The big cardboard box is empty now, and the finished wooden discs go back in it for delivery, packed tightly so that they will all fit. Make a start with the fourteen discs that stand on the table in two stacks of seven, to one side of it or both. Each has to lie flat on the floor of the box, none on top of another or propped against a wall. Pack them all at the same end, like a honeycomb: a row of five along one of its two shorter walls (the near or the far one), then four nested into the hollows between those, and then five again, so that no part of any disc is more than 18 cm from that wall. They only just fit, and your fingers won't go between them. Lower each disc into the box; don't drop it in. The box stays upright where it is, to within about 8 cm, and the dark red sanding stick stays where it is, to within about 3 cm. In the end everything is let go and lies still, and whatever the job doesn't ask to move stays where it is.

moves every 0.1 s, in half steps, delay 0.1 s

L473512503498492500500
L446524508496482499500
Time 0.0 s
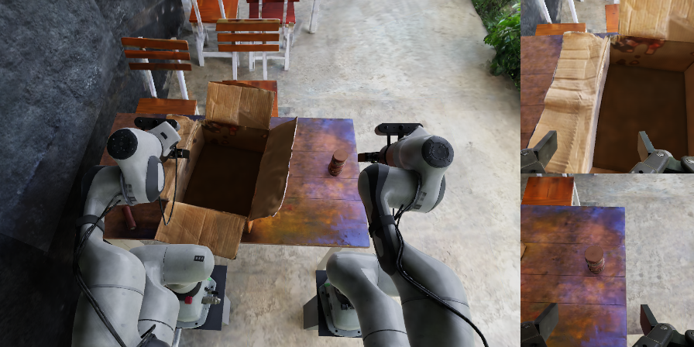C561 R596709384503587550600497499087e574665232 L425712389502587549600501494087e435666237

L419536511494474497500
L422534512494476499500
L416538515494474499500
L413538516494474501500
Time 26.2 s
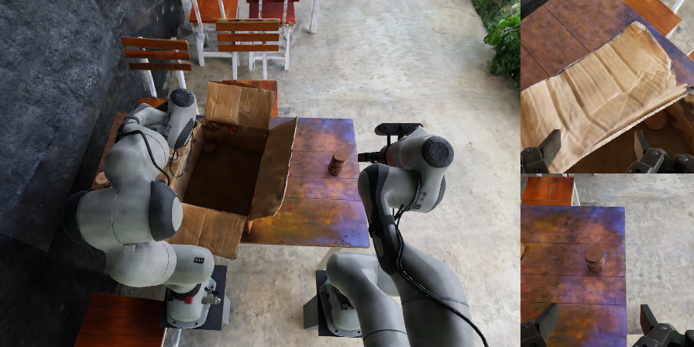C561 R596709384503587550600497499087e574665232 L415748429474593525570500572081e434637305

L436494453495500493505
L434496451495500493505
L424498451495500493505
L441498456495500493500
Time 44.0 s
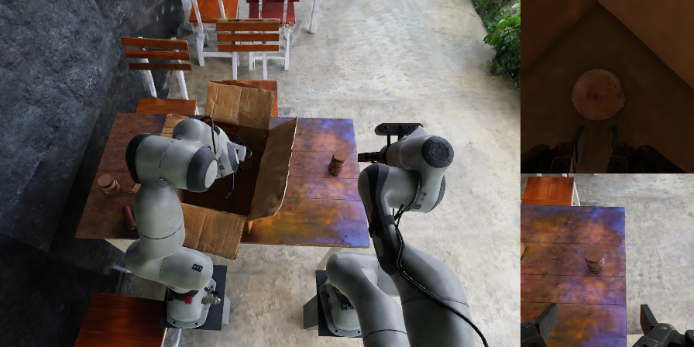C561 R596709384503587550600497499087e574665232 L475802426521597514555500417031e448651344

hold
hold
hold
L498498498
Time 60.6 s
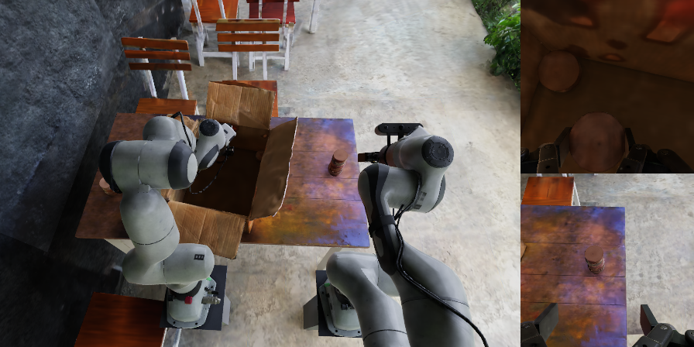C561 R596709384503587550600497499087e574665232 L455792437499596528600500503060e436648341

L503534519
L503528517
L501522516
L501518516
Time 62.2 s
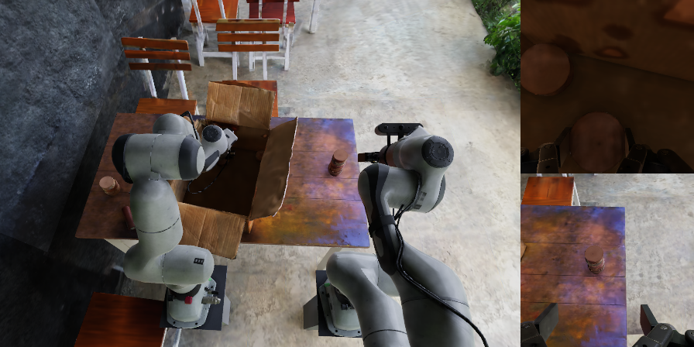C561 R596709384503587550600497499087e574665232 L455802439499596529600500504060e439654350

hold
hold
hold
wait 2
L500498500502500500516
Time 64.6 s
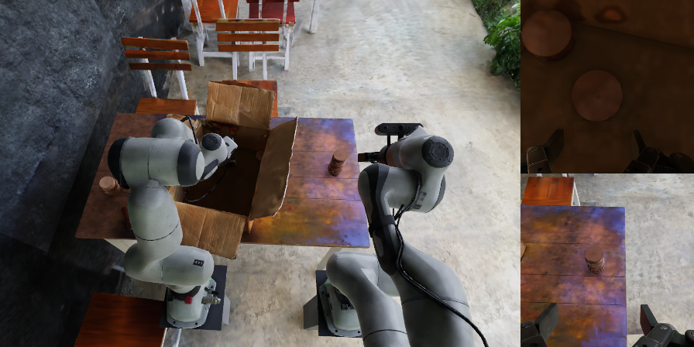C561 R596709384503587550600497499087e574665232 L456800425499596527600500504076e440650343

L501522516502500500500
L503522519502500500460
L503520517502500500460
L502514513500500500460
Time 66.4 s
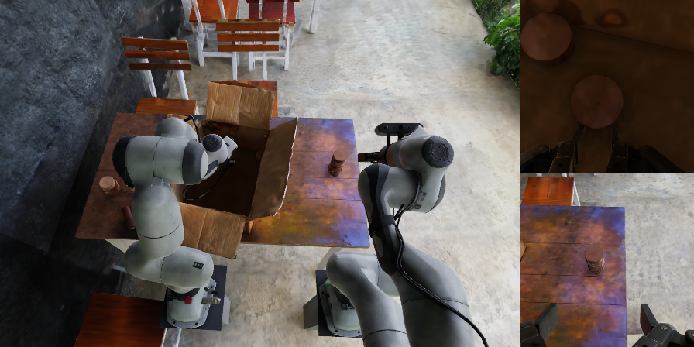C561 R596709384503587550600497499087e574665232 L456802430499596529600500505032e442652346

L497510571508500501500
L495508570508500501500
L496506562508500500500
L498504555508500500500
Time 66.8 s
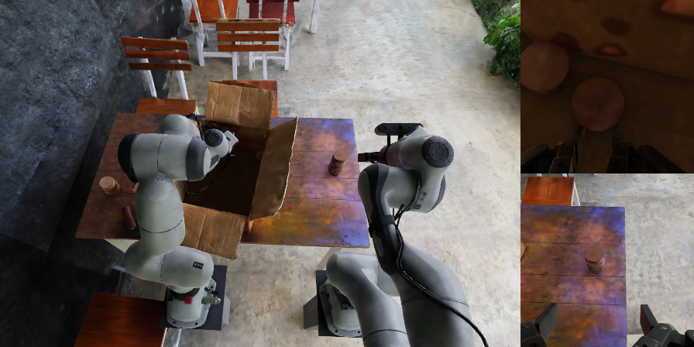C561 R596709384503587550600497499087e574665232 L456803441498594533600500505032e442655351

L496502542506500499500
L496502532
L496500520
L496500511
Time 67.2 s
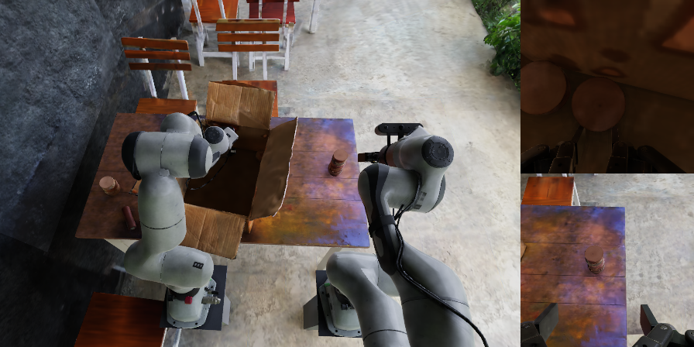C561 R596709384503587550600497499087e574665232 L456803445499594534600500505032e443657353

L498488487500500500536
L498476467498500500536
L498430465498500500535
L497384463498500500522
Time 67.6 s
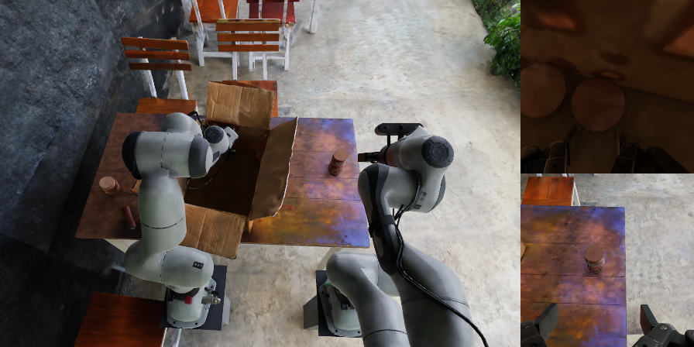C561 R596709384503587550600497499087e574665232 L456803445499594535600499505051e442656352

L485342459498500502510
L480366455
L474364444
L468370431495496503500
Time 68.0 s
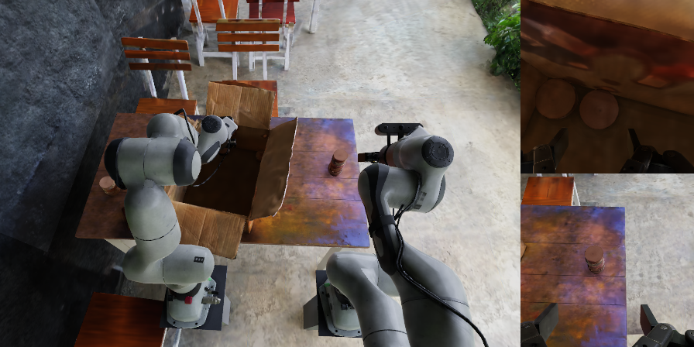C561 R596709384503587550600497499087e574665232 L456786446499594535600498506067e438649341

L464364424495492503500
L445358416495486503500
L432358410495482503500
L412372404496478501507
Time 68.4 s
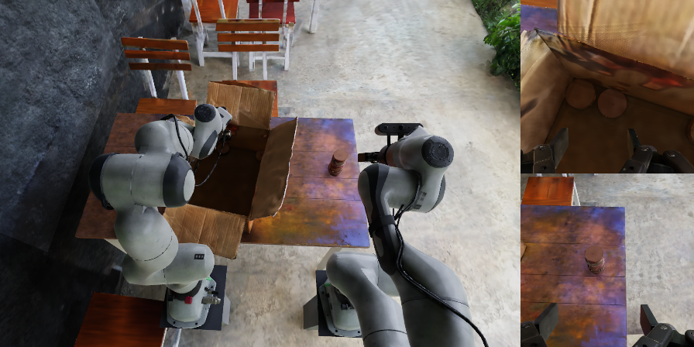C561 R596709384503587550600497499087e574665232 L451767441496594534599499513067e437641324

L399388401498476502507
L397416411498478500511
L403440423498480498500
L411456430496482497500
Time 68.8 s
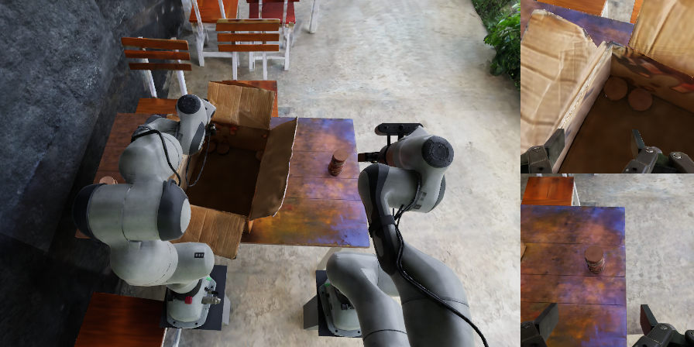C561 R596709384503587550600497499087e574665232 L435751432490594533596501527076e438637306

L443474446497490495500
L444480451497490495500
L438482452497490495500
L424480449497488495500
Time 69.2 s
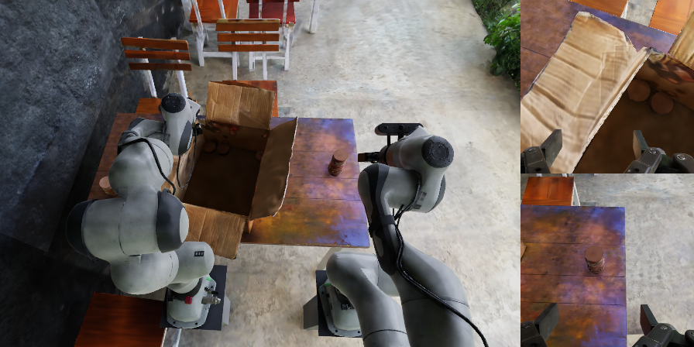C561 R596709384503587550600497499087e574665232 L424746428487594531593501536079e438637299

L441482454497492495500
L440484454499492496505
L437486456499490496505
L425488453499488496505
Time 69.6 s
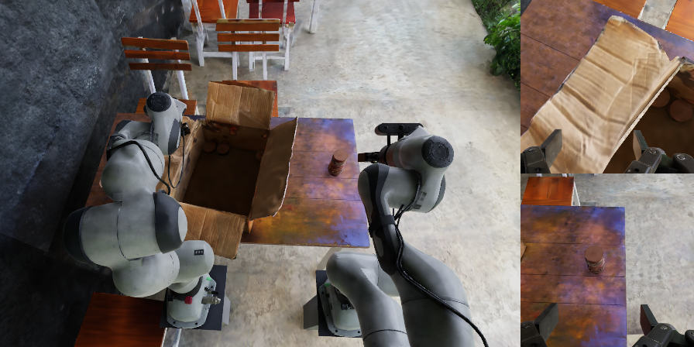C561 R596709384503587550600497499087e574665232 L412745425485594529590501543081e437637298

L443490457499492496500
L441492458497492495500
L438496460497492495500
L426496460497490495500
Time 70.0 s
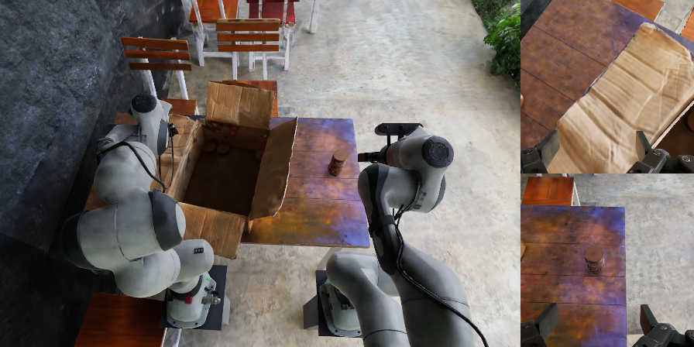C561 R596709384503587550600497499087e574665232 L399744422483595528586501551084e436637297

L444496465498494498500
L439502468498494498500
L436506472498492498500
L424512471498490498500
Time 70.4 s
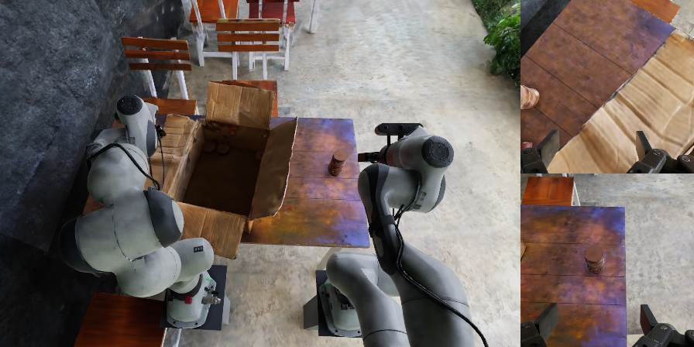C561 R596709384503587550600497499087e574665232 L390744419482595527583500556084e436637297

L439512478498494498500
L434520481498494498500
L429526487498494500500
L419532487498492500500
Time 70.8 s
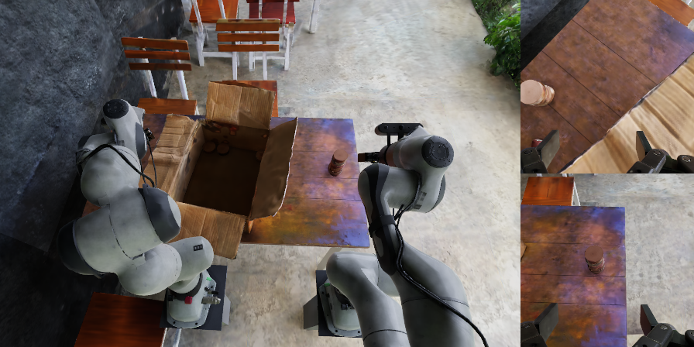C561 R596709384503587550600497499087e574665232 L379746414481595525578500562084e434637298

L434526494
L432532493498496500500
L430536491498494500500
L421542487498492500500
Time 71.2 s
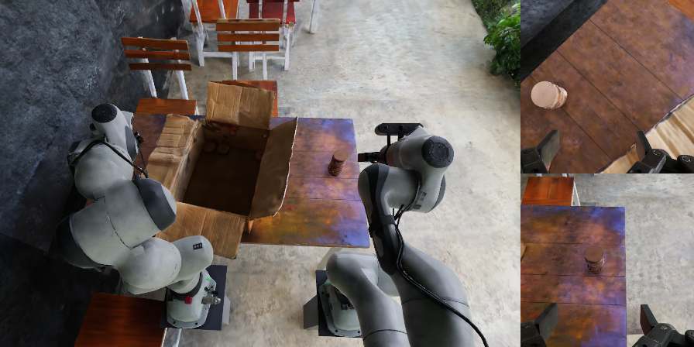C561 R596709384503587550600497499087e574665232 L368751412480595523573500568084e431637303

L437534490
L437540490498496500500
L437546490500494500500
L429554487500492500500
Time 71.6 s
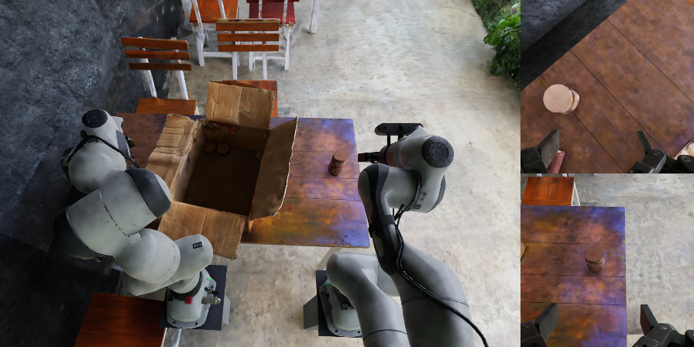C561 R596709384503587550600497499087e574665232 L359756409479595521570500572084e428637308

L443544489
L443550489498496500500
L443554489500496500500
L437564486500494500500
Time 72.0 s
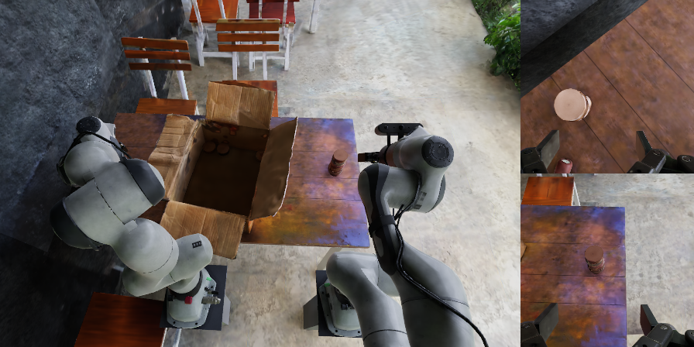C561 R596709384503587550600497499087e574665232 L349764407477595519565500576084e423639314

L451552489
L453558489500496498500
L455562491500496498500
L451568491
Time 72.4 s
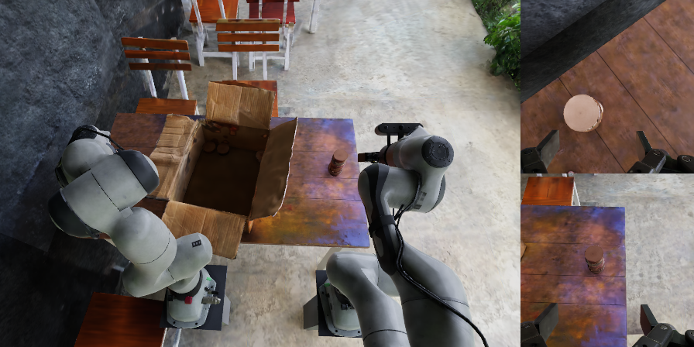C561 R596709384503587550600497499087e574665232 L343772404476595518562501578084e419641320

L459558492500498498500
L465556493
L474548497
L480542500
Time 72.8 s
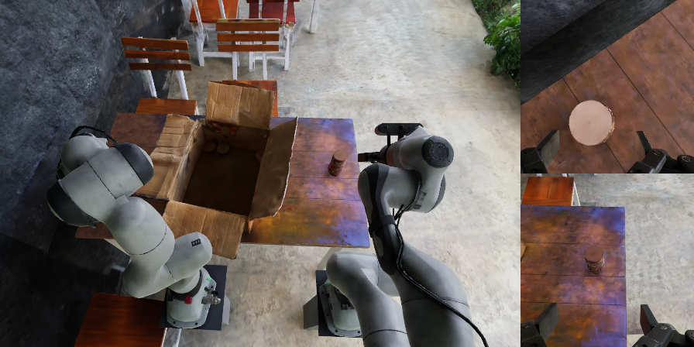C561 R596709384503587550600497499087e574665232 L337781402476596517560501580084e414644327

L484536501
L487530502
L491526502
L491522502
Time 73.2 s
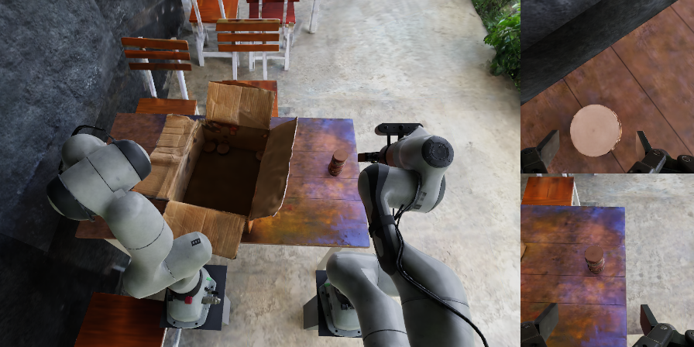C561 R596709384503587550600497499087e574665232 L335787401476596516560501580084e411647331

L493518503
L491518502
L492518500
L494512501
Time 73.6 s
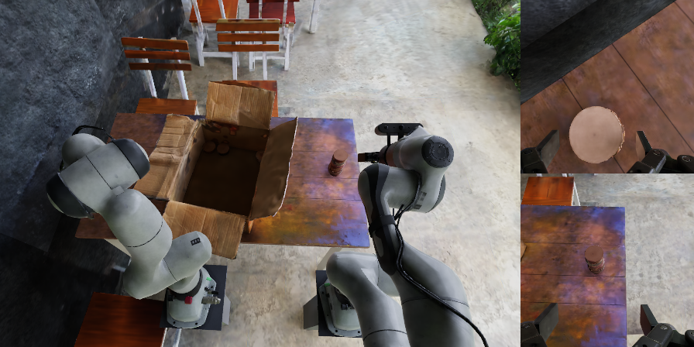C561 R596709384503587550600497499087e574665232 L334790401477596517560501580084e410649333

L496508501
L497502504
L499500504
L499500504
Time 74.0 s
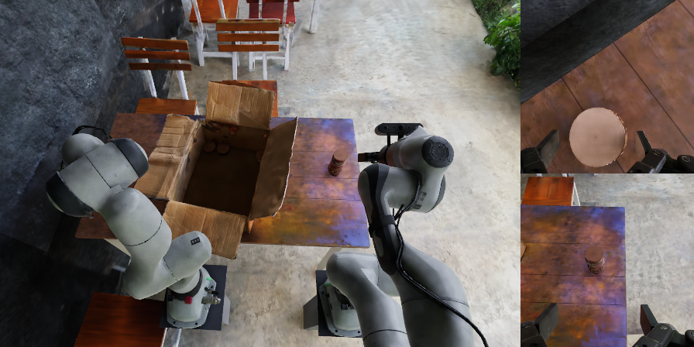C561 R596709384503587550600497499087e574665232 L334791401477596516560501580084e409649334

hold
hold
hold
hold
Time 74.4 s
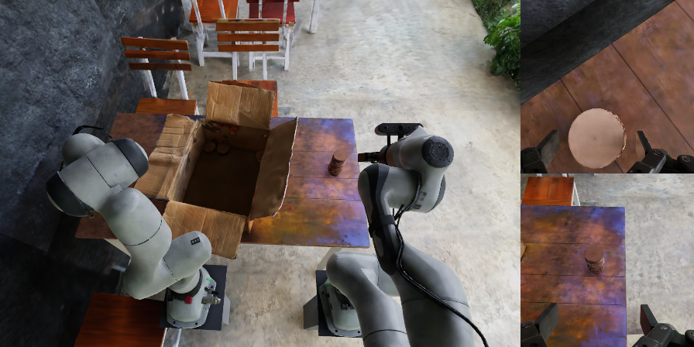C561 R596709384503587550600497499087e574665232 L334791401477596517561500580084e409649334

hold
hold
hold
L500498500500500500460
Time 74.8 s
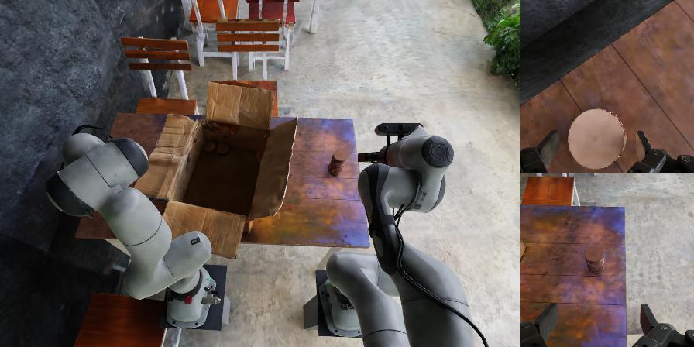C561 R596709384503587550600497499087e574665232 L334791401477596518561500579084e409649334

L500498500500500500460
L500498500500500500460
L500498500500500500473
L500498500500500500481
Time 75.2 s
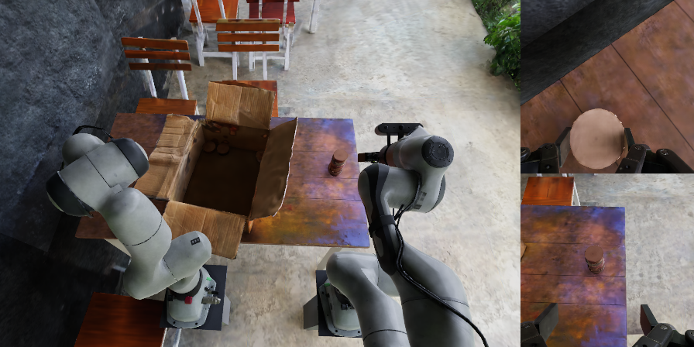C561 R596709384503587550600497499087e574665232 L334791401477596518561500579059e409649334

L500500500500500500481
L500500500500500500481
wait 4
L511454504
L523410508
L546372515500508500490
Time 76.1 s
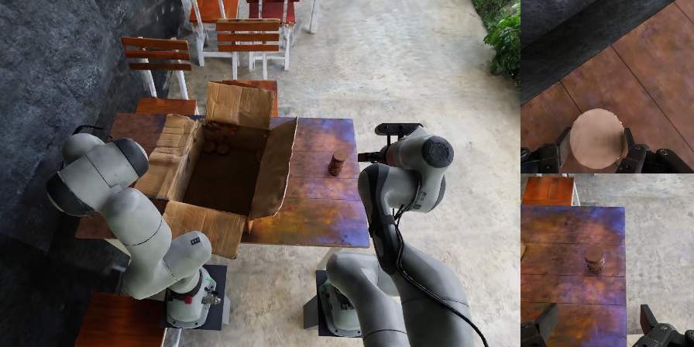C561 R596709384503587550600497499087e574665232 L333790402477596518561500579059e410648333

L571348513498518498490
L592346509498524498490
L607354504496528499490
L622374499496534499490
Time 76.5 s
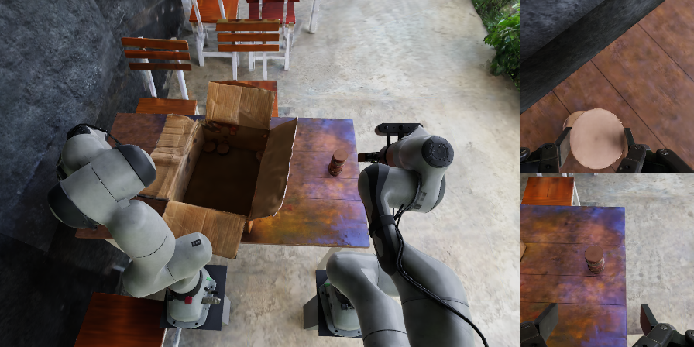C561 R596709384503587550600497499087e574665232 L342768410479595522569499572059e419642321

L633390499496536499490
L627416496496534499490
L616434491496530501490
L606448490496528501490
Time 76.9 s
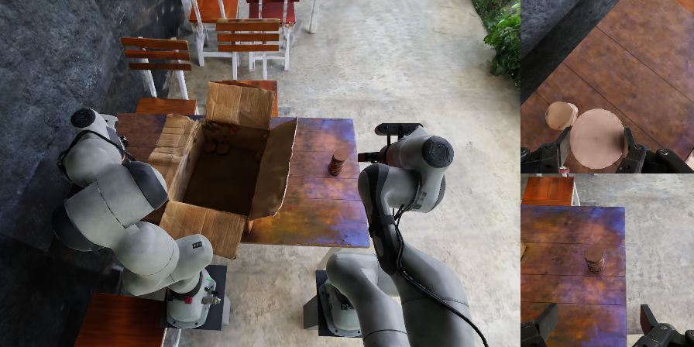C561 R596709384503587550600497499087e574665232 L359753414484596525581498559059e427638309

L577466482496520501490
L576470484496520501490
L582472485496522501490
L596470490496524501490
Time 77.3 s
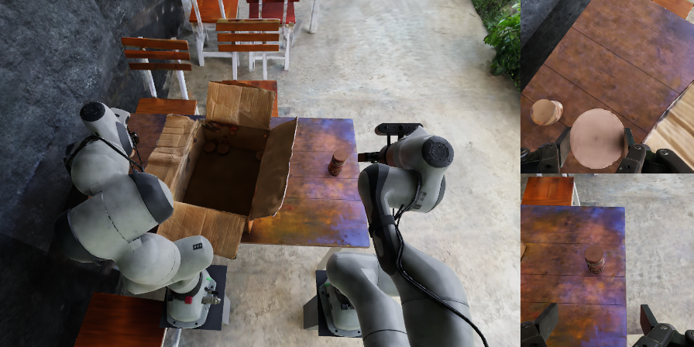C561 R596709384503587550600497499087e574665232 L368749416486596526586499551059e430637304

L580474487496518501490
L582476485496520501490
L586478486498522502490
L596480488498524500490
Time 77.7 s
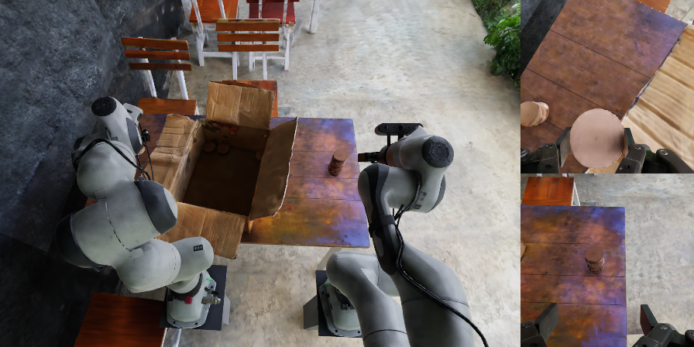C561 R596709384503587550600497499087e574665232 L380746418488596526591500542059e433637301

L580484485498518500490
L584488485498518500490
L588490486498520500490
L600492488498524498490
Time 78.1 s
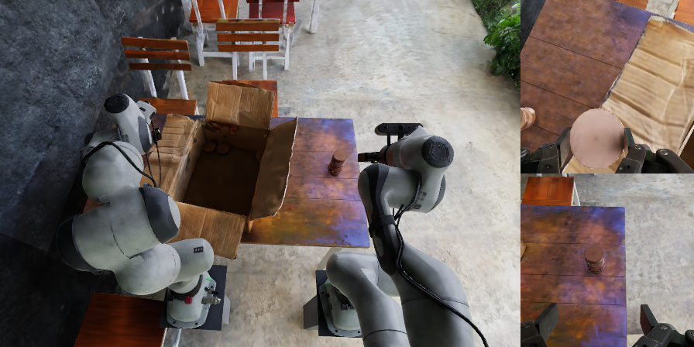C561 R596709384503587550600497499087e574665232 L392744421491596527595501530059e434637298

L580492485498518498490
L583496483498518498490
L585500483498520498490
L598502488498522498490
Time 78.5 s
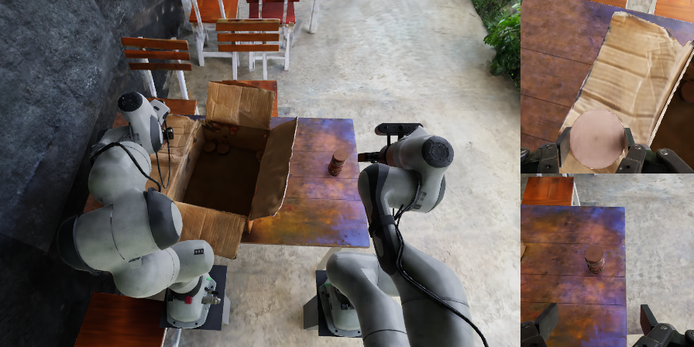C561 R596709384503587550600497499087e574665232 L403744423493596528598501521059e435637297

L578502484498518498490
L580504487498518500490
L581510489500520500490
L591514491500522500490
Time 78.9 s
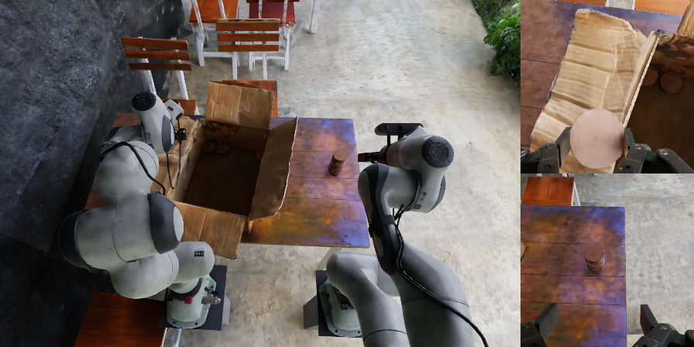C561 R596709384503587550600497499087e574665232 L416745424497596528600501510059e436637297

L573512491500516498490
L572520495500518498490
L573526500500520498490
L583536503500522498490
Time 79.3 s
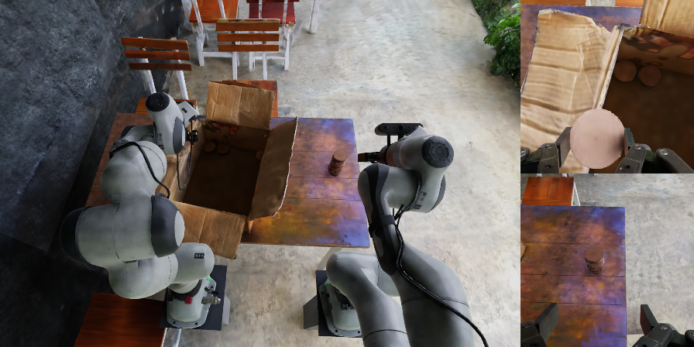C561 R596709384503587550600497499087e574665232 L427747425500596528600500499059e436637297

L567532502500516500490
L568540505500516500490
L570546507500518500490
L578552509500520498490
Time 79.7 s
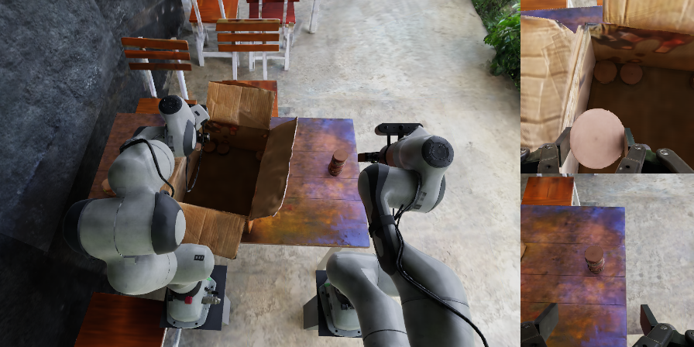C561 R596709384503587550600497499087e574665232 L437751426502596528600500491059e436637300

L562544506500516498490
L562550506500516500490
L562554506500516500490
L572560508500520500490
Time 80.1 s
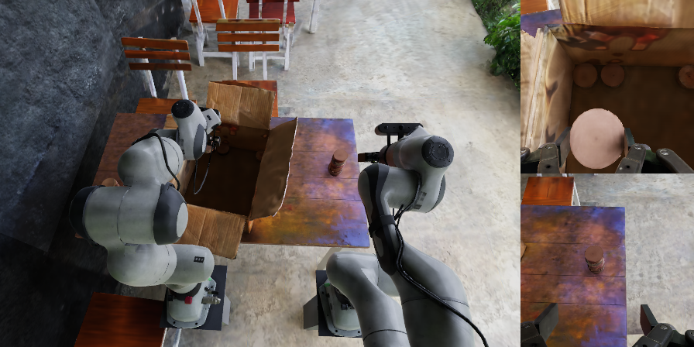C561 R596709384503587550600497499087e574665232 L448758428505596528598500480059e437637307

L558548505500514500490
L558554507500514498490
L557558509500516498490
L565566512500518500490
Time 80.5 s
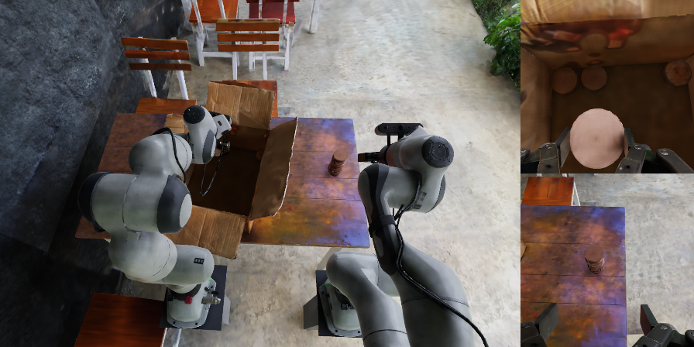C561 R596709384503587550600497499087e574665232 L456765429508596528596500472059e439638314

L553554510498514500490
L554558514498512500490
L554562516500514500490
L559570519500516500490
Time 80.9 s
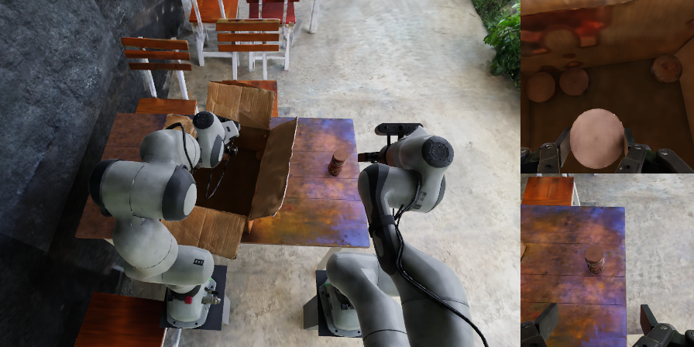C561 R596709384503587550600497499087e574665232 L464774430510596527594500465059e440640323

L548558515500512500490
L548564515498510500490
L546570515500508500490
L548574515500508500490
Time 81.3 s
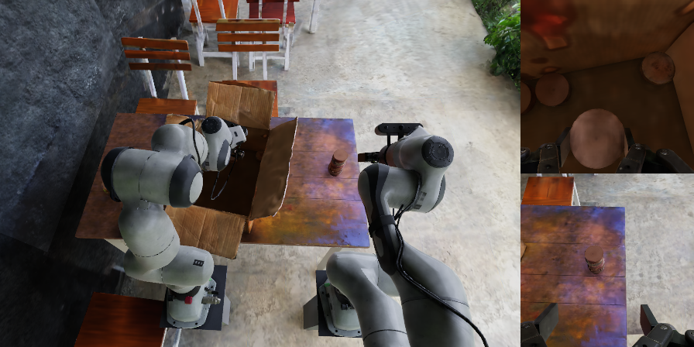C561 R596709384503587550600497499087e574665232 L471783432512596527592499460059e442644332

L541564512500508500490
L532562512
L524554511
L520546510
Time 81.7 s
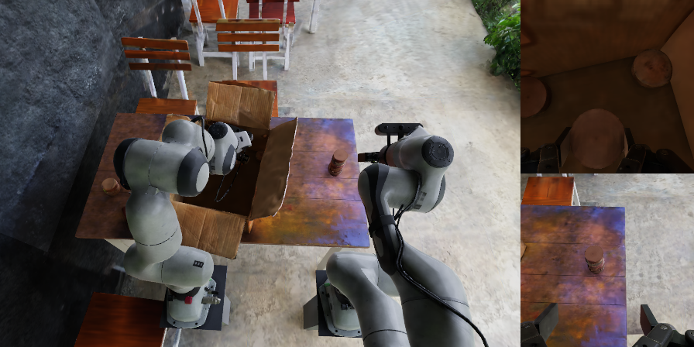C561 R596709384503587550600497499087e574665232 L475792433514596526591498458059e444648339

L517540507
L513534507
L509528506
L507524505
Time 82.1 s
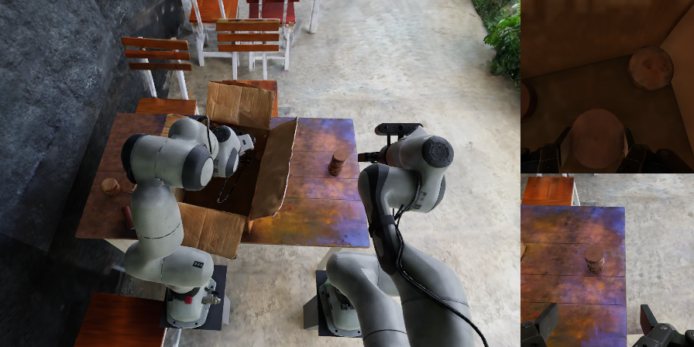C561 R596709384503587550600497499087e574665232 L478798433514596526590498457059e446651345

L505522505
L505522505
L505522505
L503518505
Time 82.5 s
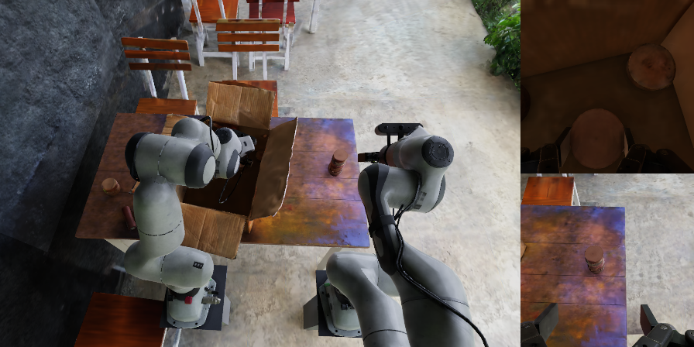C561 R596709384503587550600497499087e574665232 L479801433514596526590498457059e446653347

L503512505
L501508504
L502504502
hold
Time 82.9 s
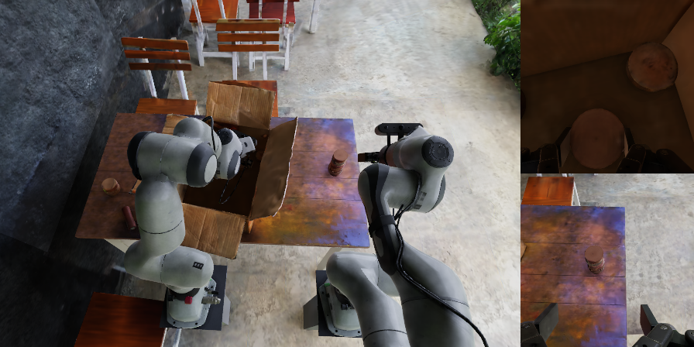C561 R596709384503587550600497499087e574665232 L479802434514596526590498457059e447654348

hold
hold
hold
hold
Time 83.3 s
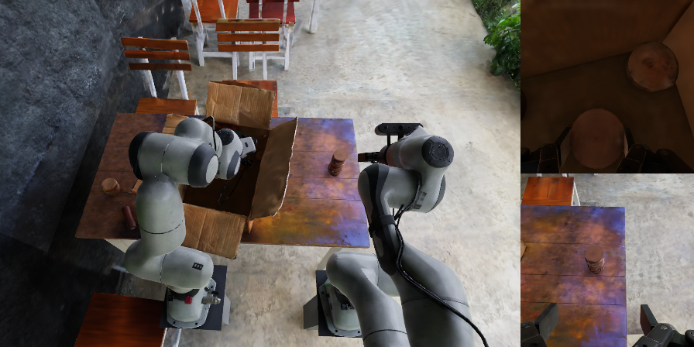C561 R596709384503587550600497499087e574665232 L479802434513596526590499456059e448654348

hold
hold
hold
L498500500500500500516
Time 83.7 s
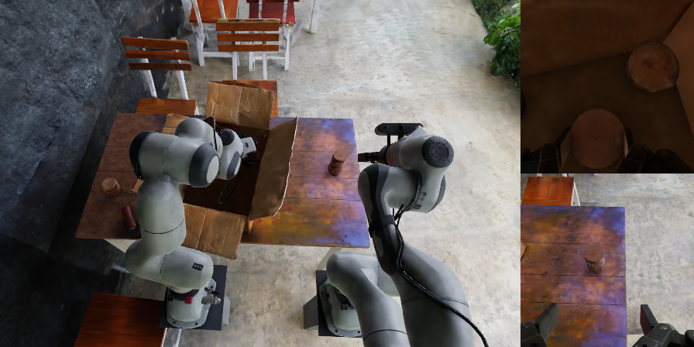C561 R596709384503587550600497499087e574665232 L479802434513596526590500457059e448654348

L500500500500500500516
L500500500500500500516
L500500500500500500509
hold
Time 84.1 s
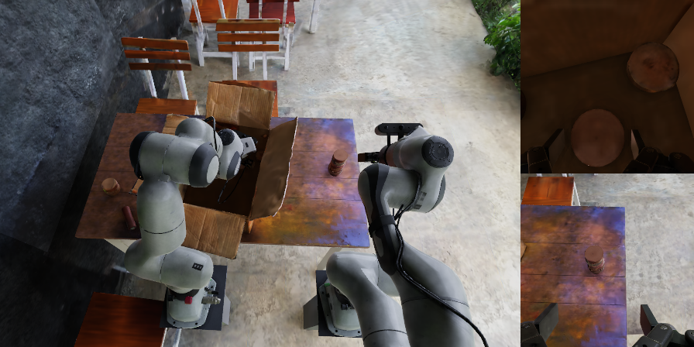C561 R596709384503587550600497499087e574665232 L479802434513596526590500457075e448654348

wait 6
L486490475
L473482448498500502500
L467478437
L456466418497500504500
L449454405498500502500
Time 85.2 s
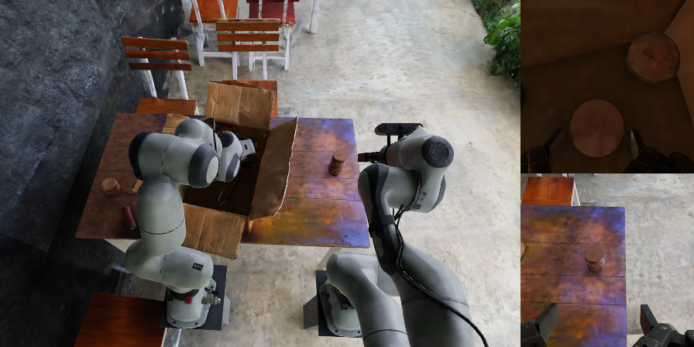C561 R596709384503587550600497499087e574665232 L477803430512596525590500457074e447653346

L452450409
L473474448
L496504489
L511518508
